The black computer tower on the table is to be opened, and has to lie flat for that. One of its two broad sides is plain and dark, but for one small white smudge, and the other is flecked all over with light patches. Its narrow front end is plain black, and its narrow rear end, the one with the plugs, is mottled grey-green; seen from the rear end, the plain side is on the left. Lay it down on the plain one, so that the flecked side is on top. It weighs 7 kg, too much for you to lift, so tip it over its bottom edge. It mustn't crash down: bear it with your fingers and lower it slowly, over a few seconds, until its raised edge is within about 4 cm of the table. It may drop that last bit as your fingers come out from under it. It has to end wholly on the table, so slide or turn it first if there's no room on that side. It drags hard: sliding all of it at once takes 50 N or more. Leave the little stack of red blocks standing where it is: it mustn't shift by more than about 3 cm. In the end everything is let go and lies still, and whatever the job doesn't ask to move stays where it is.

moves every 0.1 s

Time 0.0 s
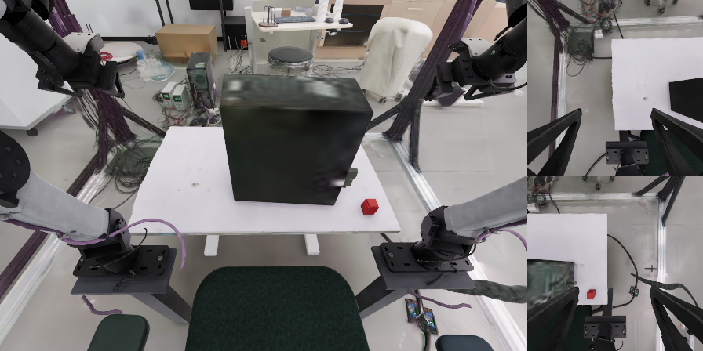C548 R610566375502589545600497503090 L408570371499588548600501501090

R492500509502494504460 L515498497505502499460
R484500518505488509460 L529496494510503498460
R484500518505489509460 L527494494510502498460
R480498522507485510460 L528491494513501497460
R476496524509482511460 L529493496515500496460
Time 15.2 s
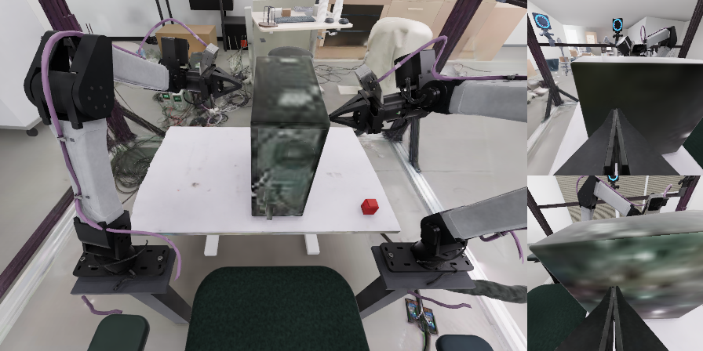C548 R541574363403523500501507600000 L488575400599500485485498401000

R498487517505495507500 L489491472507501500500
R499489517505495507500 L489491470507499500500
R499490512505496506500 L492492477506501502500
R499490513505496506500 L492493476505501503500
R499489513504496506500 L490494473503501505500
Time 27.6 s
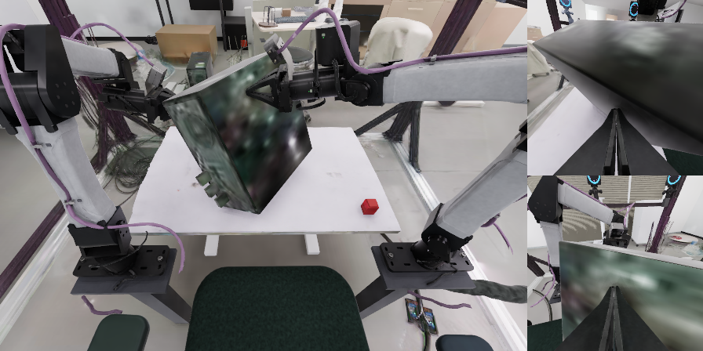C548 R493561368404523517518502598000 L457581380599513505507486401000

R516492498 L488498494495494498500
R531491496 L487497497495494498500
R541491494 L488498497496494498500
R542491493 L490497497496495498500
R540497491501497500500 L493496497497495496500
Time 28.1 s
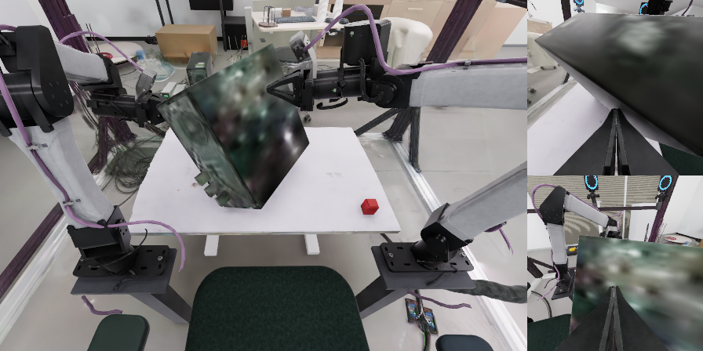C548 R506559368404521521522502598000 L450584380598515513515481403000

R540505490501495499500 L495494497496495495500
R540509489501494499500 L498491499497495494500
R540512488501494500500 L499489501497495493500
R539513487501493501500 L500488502497494491500
R539513487501492501500 L500486503495493489500
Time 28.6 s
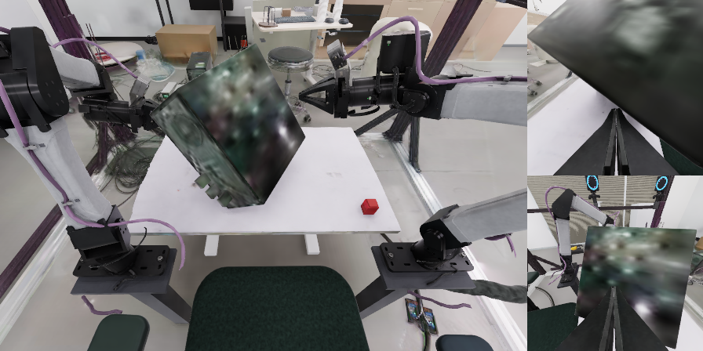C548 R524563366404520520521503598000 L445589380597518517520479404000

R525508489502493501500 L504483503496494489500
R524510488502492502500 L504482504495494488500
R527514487502491503500 L503480505495493486500
R532517489502491503500 L503479506494492485500
R521507491503492503500 L500481507491490483500
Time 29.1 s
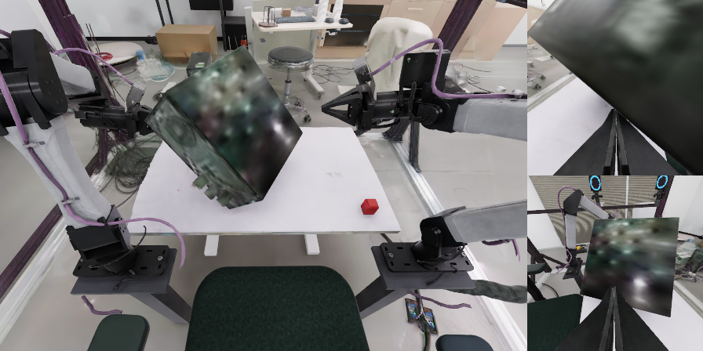C548 R538570366403518517518505598000 L440594381596520520525476406000

R507499489504492503500 L499481508490488482500
R499495490504493502500 L496485510489488482500
R498496492503495501500 L494489511489487482500
R498497495503497501500 L492494513489488483500
R499497496503497501500 L492496513490488484500
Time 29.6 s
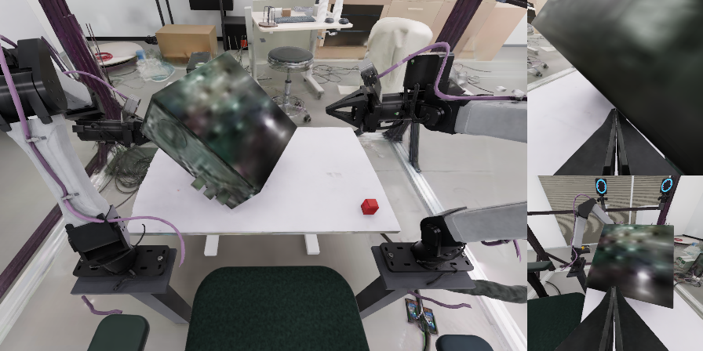C548 R539569364402516513514504599000 L433602382595518526531465412000

R499498497502498500500 L493497514490488484500
R499499497 L495495515489488483500
L499495516487488481500
L503494517485488479500
L506493519486488478500
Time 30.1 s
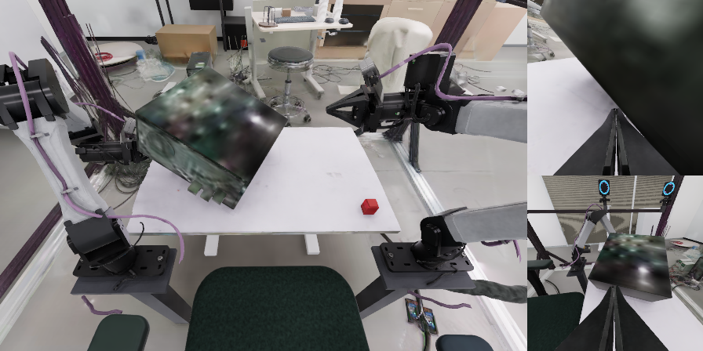C548 R539569363402516512512501599000 L423622383593518532537454420000

L509491522487489478500
L514484521492492482500
L518477520497495487500
L519468519500497491500
R500498501 L519463519499497490500
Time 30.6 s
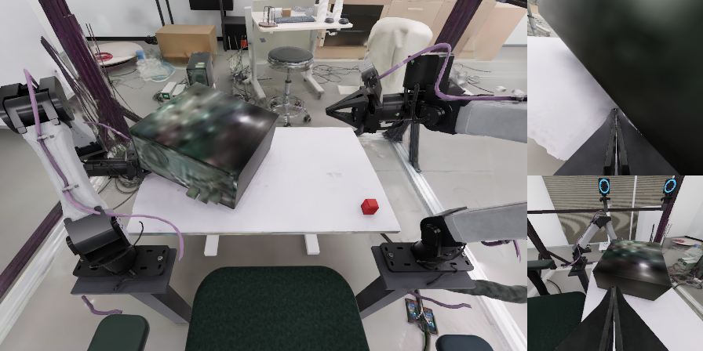C548 R539569363402516511512502599000 L418639384592524532540458418000

R500498501 L517461519498495488500
R500498502 L514466519500495490500
R500498502 L508473519502495493500
R500498501 L502478519505495497500
L495479518505494497500
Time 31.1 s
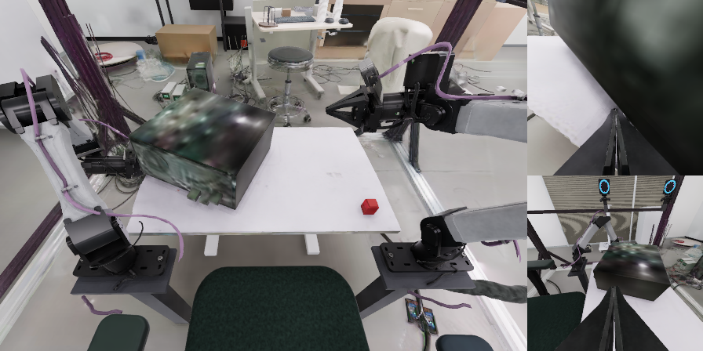C548 R539569363402516511512502599000 L414640387589529534544462418000

R500500500 L500500500500500500500
L500500500500500500500
L497502497
L498502498
L499501499
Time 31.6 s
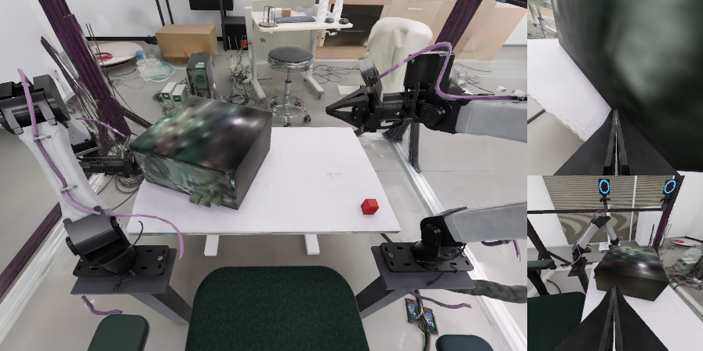C548 R539569363402516511512502599000 L413640387589529535544463418000

L486498501501498505500
L472495503503496509500
L463485505504495513500
L460474508506495516500
R500501500500500500540 L468461508506497516540
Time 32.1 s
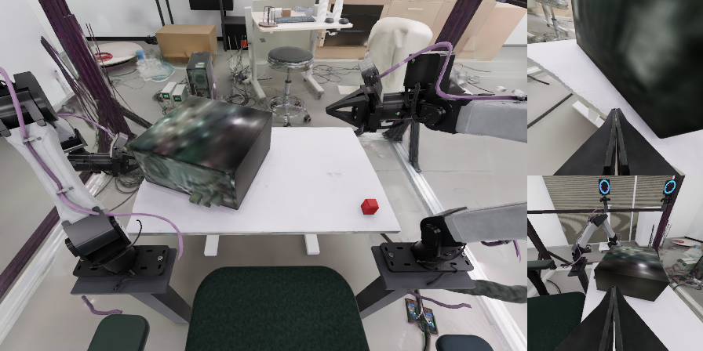C548 R539569363402516511512502599007 L403637388583537541552471420007

R500501500500500500540 L475457507505498514540
R500501500500500500540 L481459505502498511540
R500501500500500500540 L489472501499498507540
R500501500500500500540 L495475499498499505540
R500501500500500500522 L498476499498499504524
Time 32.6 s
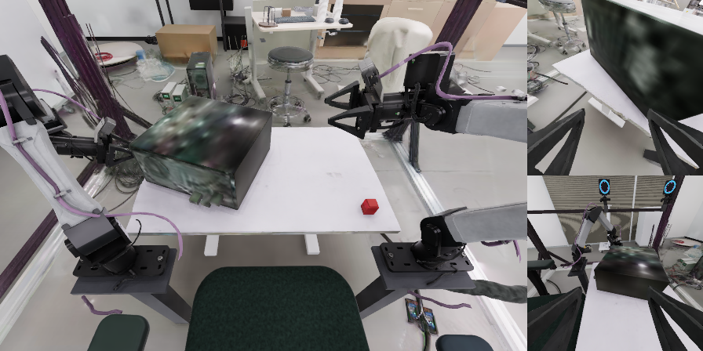C548 R539569363402516511512502599082 L396627390578545544556482419081

R500501500500500500506 L497474500499499504508
L497472501501499504500
L497475501501499504500
L498479500500499503500
L498481500500499503500
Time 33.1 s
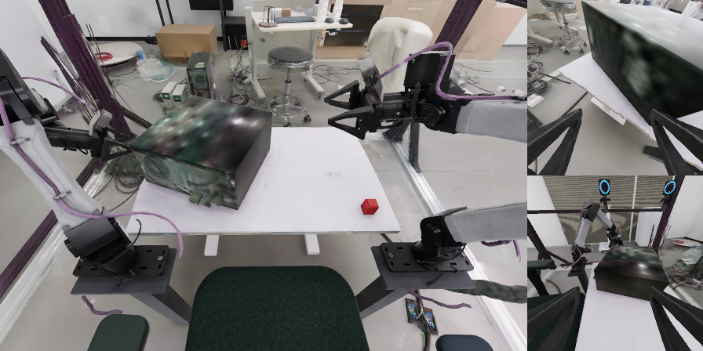C548 R539568363402516511512501599087 L395621390576548544557484419088

L498481500500499503500
L498480501501499503500
L498480501501499503500
L498483501
L499487501
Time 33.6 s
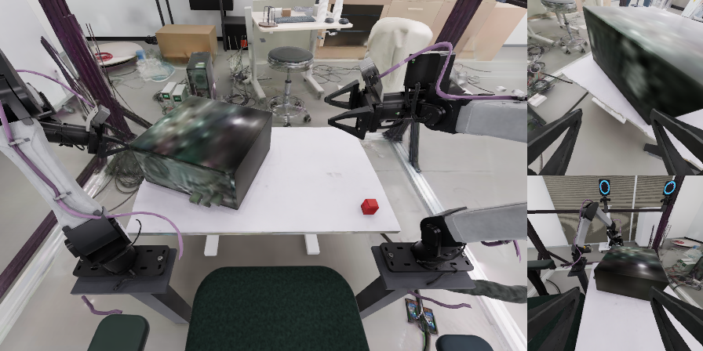C548 R539568363402516511512501599087 L395618390575550544557486419088

L499489501
L499489501
L499489501
L499489501
L499490501
L500494501
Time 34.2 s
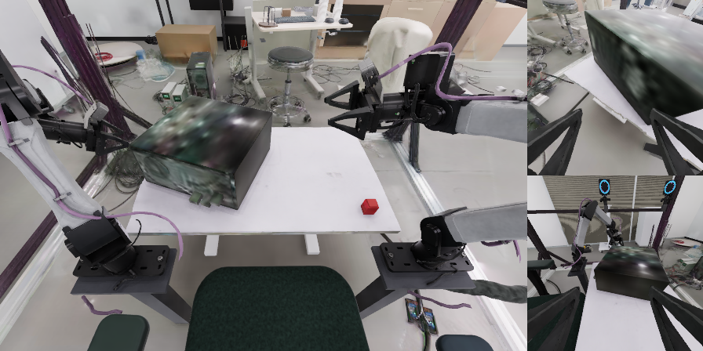C548 R539569363402516511512501599087 L394615390574550545558487420088

L500498500
hold
hold
hold
hold
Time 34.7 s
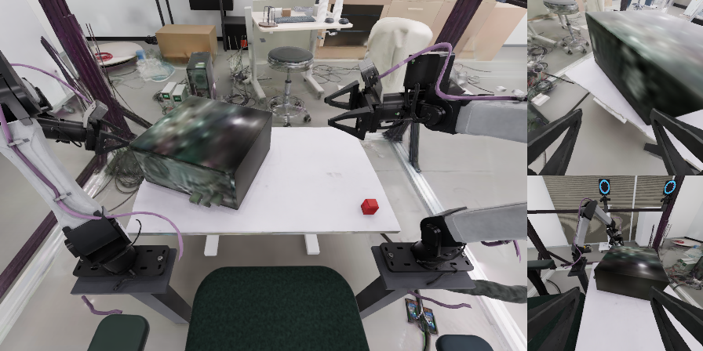C548 R539569363402516511512502599087 L394615390574550545558487420088

hold
hold
hold
hold
hold
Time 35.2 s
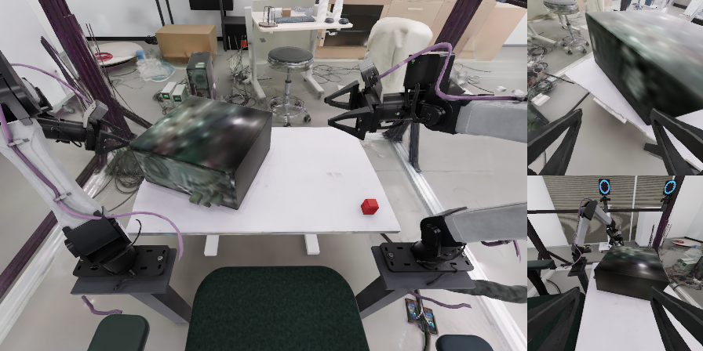C548 R539569363402516511512502599087 L394615390574550545558487420088

hold
hold
hold
hold
hold
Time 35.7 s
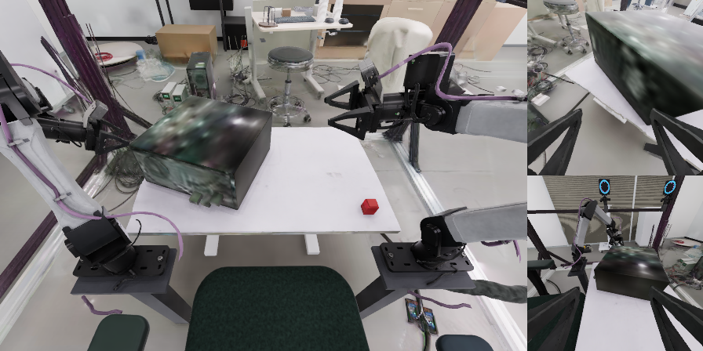C548 R539569363402516511512502599087 L394615390574550545558487420088

done
